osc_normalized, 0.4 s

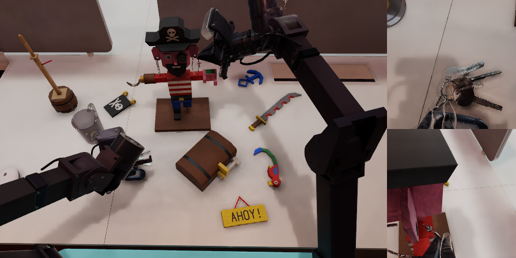R 498 -22 239, 21 85 -48, 98 -18 11, 2. L 273 192 61, 56 14 -81, 25 -97 0, 10. Camera -21 -14 690, 54 2 -84, 2 -100 -1

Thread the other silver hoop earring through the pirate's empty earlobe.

[0.019, -0.008, -0.006, 0.000, 0.000, 0.000, 1.00, 0.000, 0.000, 0.000, 0.000, 0.000, 0.000, 0.80]
